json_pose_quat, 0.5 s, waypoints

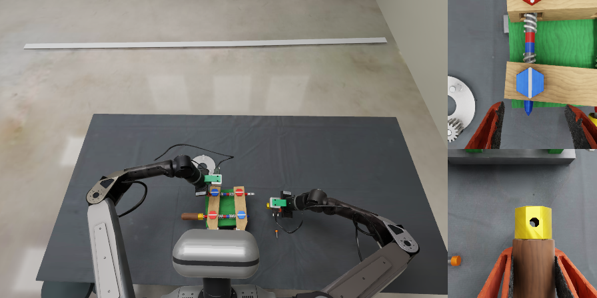R 387 -240 109, 18 50 -85, 98 -6 17, 29. L 442 53 192, 0 -34 -94, -100 2 0, 49. Camera 52 -24 1212, 50 1 -87, -1 -100 -2
{"right": {"position": [0.387, -0.240, 0.109], "rotation": [0.118, -0.684, -0.676, -0.248], "gripper": 0.029}, "left": {"position": [0.442, 0.053, 0.192], "rotation": [0.123, 0.690, -0.702, 0.124], "gripper": 0.049}}

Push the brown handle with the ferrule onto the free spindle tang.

{"right": {"position": [0.411, -0.224, 0.111], "rotation": [0.118, -0.678, -0.681, -0.250], "gripper": 0.000}, "left": {"gripper": 0.050}}
